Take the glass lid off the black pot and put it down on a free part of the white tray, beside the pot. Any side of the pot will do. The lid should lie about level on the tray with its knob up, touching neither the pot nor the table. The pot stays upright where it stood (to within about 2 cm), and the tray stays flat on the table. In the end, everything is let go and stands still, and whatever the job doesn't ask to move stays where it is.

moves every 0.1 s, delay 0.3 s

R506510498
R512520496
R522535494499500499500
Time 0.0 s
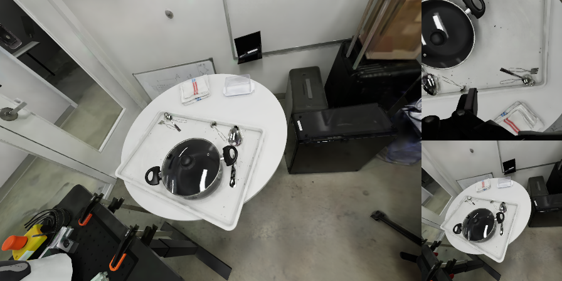C554 R400511328496600507413493548088e350440214

R530546492
R538557490
R542563488498499498500
R544566487498499497500
R545567487498498497500
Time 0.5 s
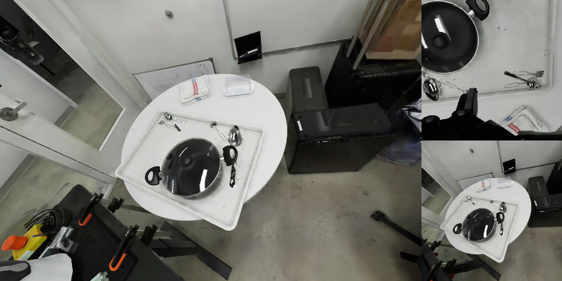C554 R404521326495600506413493549088e352439216

R544566487498498497500
R544566487498498498500
R543567488498498498500
R543568489498498497500
R541569489498498497500
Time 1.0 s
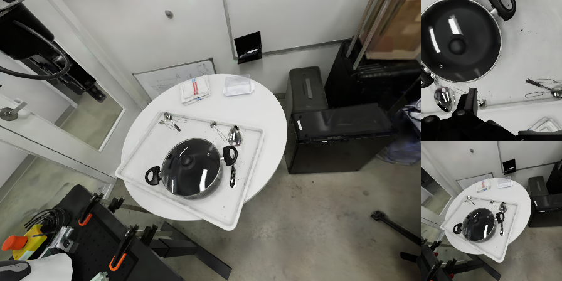C554 R418545322497600504413495549088e358438225

R539570490498498497500
R537572491498498498500
R535573492498498498500
R530572494
R526570497
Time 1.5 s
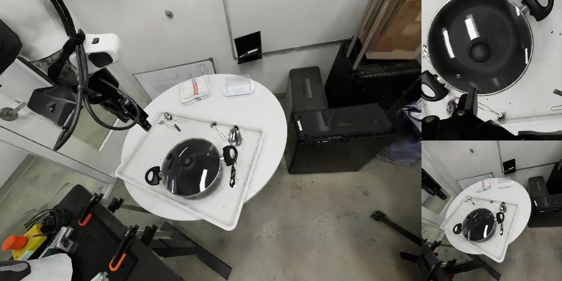C554 R431570317498600502413498549088e369440241

R521561501
R518553503
R513540505
R510530506
R508517507
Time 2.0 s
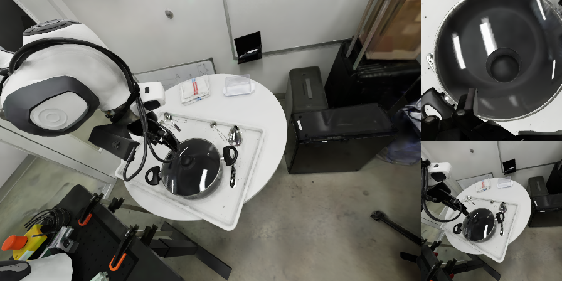C554 R439596313499600499413500549088e382446257

R507508506
R507501506
R506499505
R505498505
R505499504
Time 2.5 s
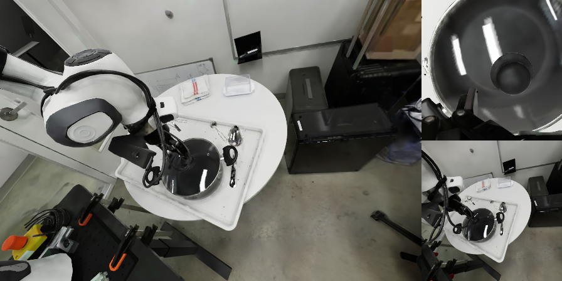C554 R440605313499600498412500548088e388452265

R504499503
R503500502
hold
hold
hold
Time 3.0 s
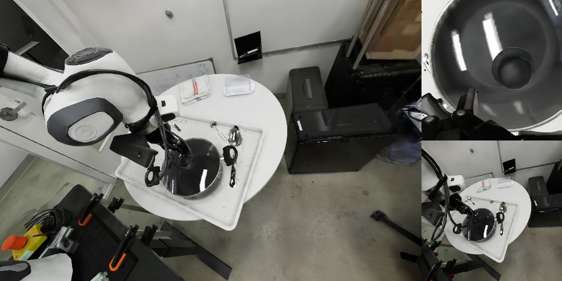C554 R441605315500600500412500548088e388452265

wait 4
R499509499
R499519499
R498533499
R498543499
R500544500
R501541500
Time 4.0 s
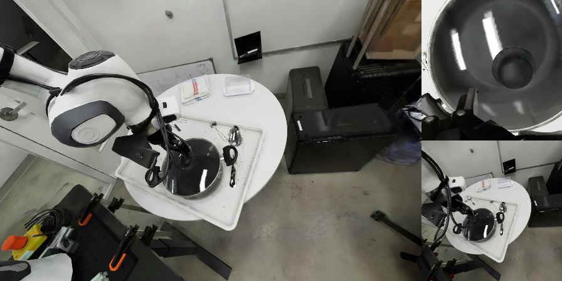C554 R441607315500600501412500548088e390454266

R503531501
R503522502
R503511503
R502504503
R501500502
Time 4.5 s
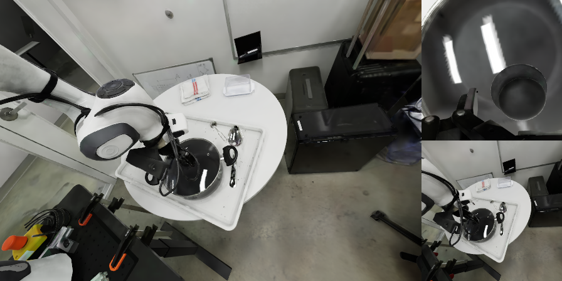C554 R440621314500600500412500548088e396461273

hold
R500499500500500500460
R500499500500500500460
R500499500500500500460
R500499500500500500460
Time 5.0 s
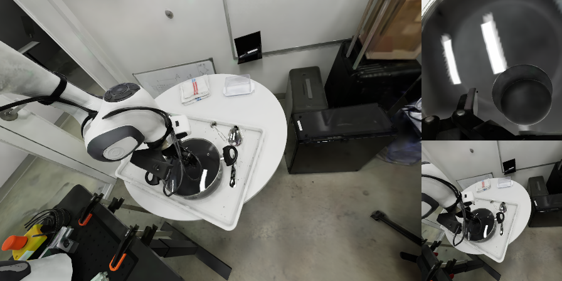C554 R441624315500600500412500548087e398464275

R500499500500500500460
R500499499500500500460
R498501497499500500460
R498500498499500500460
R498500498499500500460
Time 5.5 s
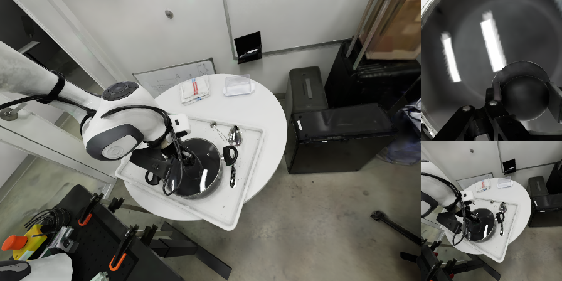C554 R441623315500600501412500548046e398463274

R498500498
R498500498
R498500498
R498500498
R498494498
R498488498
R498475498
R498462497
R498454497
R497449497
R495457497
R494468495
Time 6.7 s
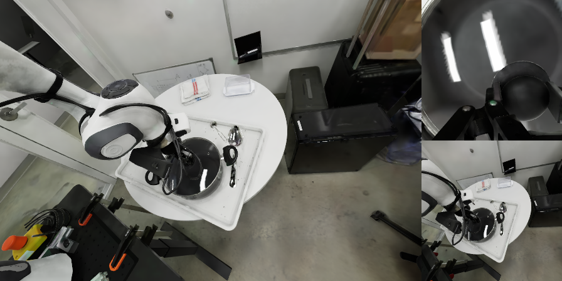C554 R442621315500600500412500548046e397462274

R493478494
R494485493
R496487494
R497487495
R497487497
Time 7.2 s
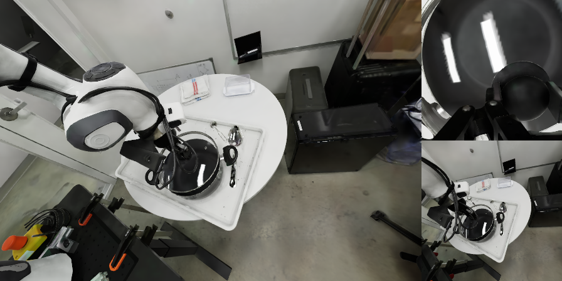C554 R442612316500600501412499548046e392456269

R497489498
R498492499
R499497499
hold
R501503500
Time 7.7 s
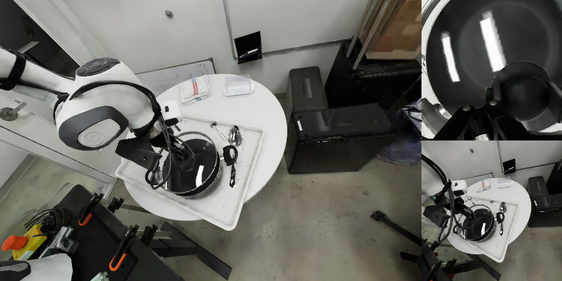C554 R441609315500600500412500548046e390454268

R502503501
R502503502
R502503502
R494503507
R486503513
R474502522
R465502527
R456501533
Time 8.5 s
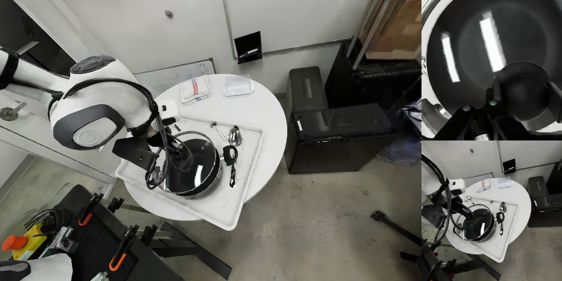C554 R440608315500600500412500548046e389453267

R451500536
R445499540
R440498543
R438498546
R437497548
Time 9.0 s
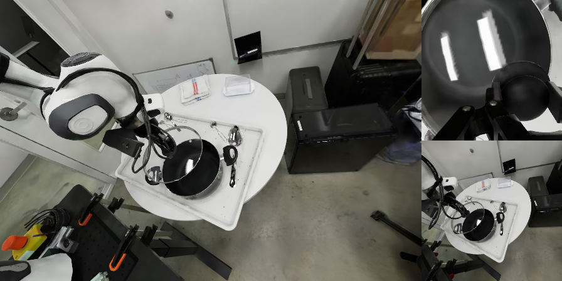C554 R426608325500600499412500548046e383453271

R438498549
R438500549
R446518545
R453537541
R471560528
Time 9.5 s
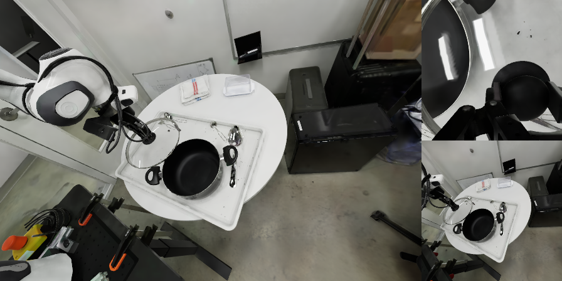C554 R401607341500600500412500548046e373454276

R487576519
R499581513
R503579510
R502570510
R501560511
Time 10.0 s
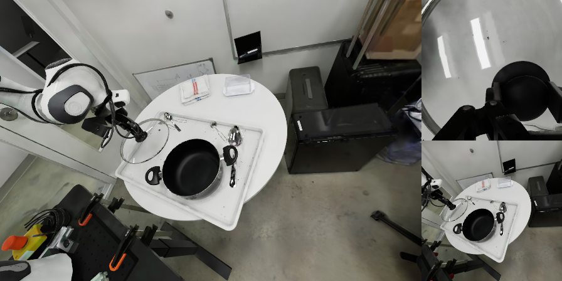C554 R386619351500600498412501547046e368462286

R500549511503501501490
R499540510503501501490
R498530509503501501490
R498523508502501502490
R498516507502501502490
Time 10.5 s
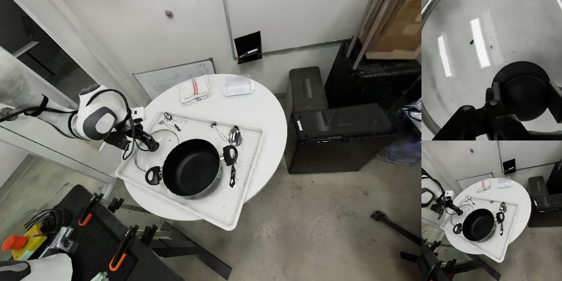C554 R387640351501600497412503547046e371478298

R498511506502501502490
R498508504502501502490
R498507503
R497507502
R498507502
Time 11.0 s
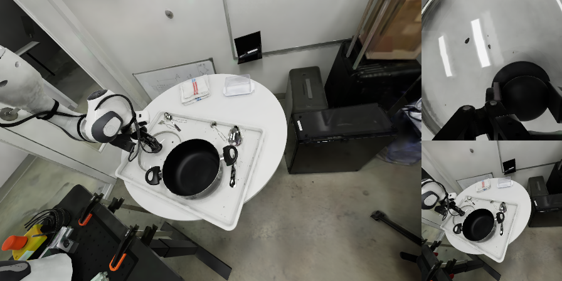C554 R387645353501600498412502547046e372483301

R499506501
R499505501
R500504500
R499504500
R499504500
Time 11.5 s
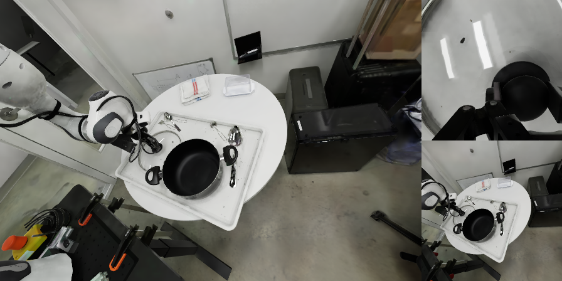C554 R387646353500600499413500548046e373484301

R499503500
R499503500
R499503500
R499503499500500499540
R499502499500500499540
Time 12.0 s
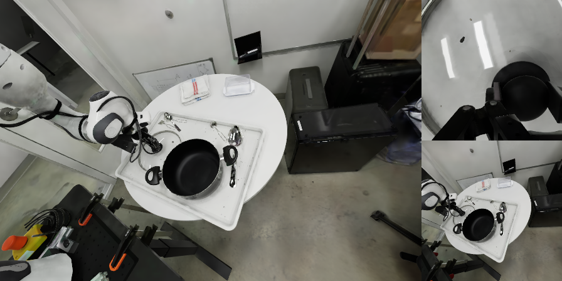C554 R387646353500600500412500548046e373484301

R499501499500500499540
R499500499500501500535
R500497498499501500525
R501495498499501500515
R501485498499501500506
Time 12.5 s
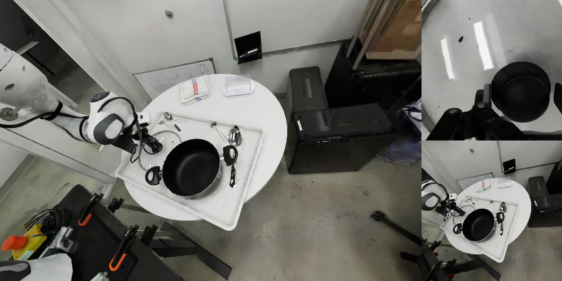C554 R386647354500600500412500548068e373485302

R501476497
R500459496
R500444495
R499430490
R499421486497500500500
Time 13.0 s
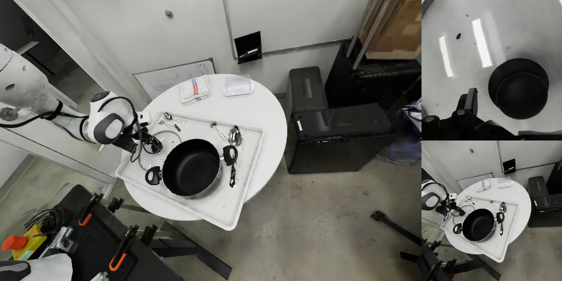C554 R387646355500600501412499548088e373484301

R498424482496500500500
R498431479496501500500
R498451478496501500500
R498469477496501500500
R499482478496501500500
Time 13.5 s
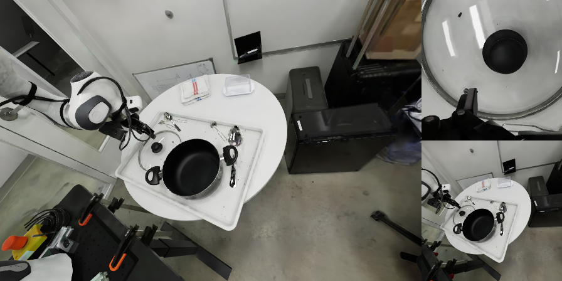C554 R387627359500600503412498548088e371472294

R499489480496501499500
R500491482496501499500
R500490484496501499500
R500490487497501500500
R500490492
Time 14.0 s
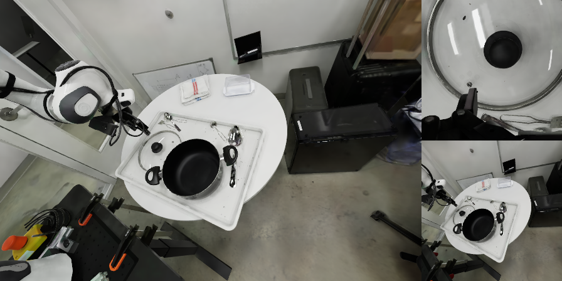C554 R386619357500600502412499547088e370464288

R501493495
R501497498
hold
R500503501
R501503501
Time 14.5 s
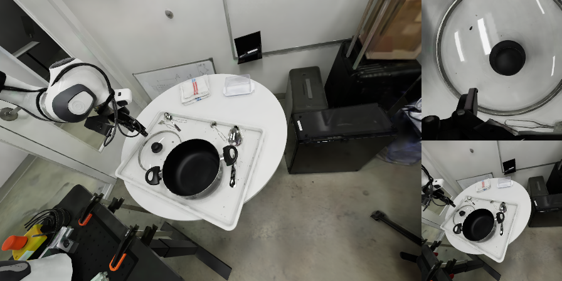C554 R386616353500600500412500548088e369462286

R501503502
R501503502
R501503502
R501503502
R501503502
R500503502
R500503502
R499502503
R500502503
R500501504
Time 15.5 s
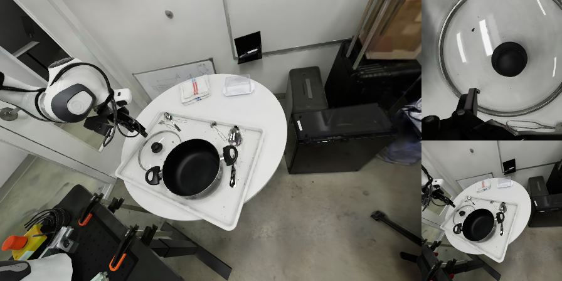C554 R387616352500600499412500548088e369461286

R500501503
hold
hold
hold
hold
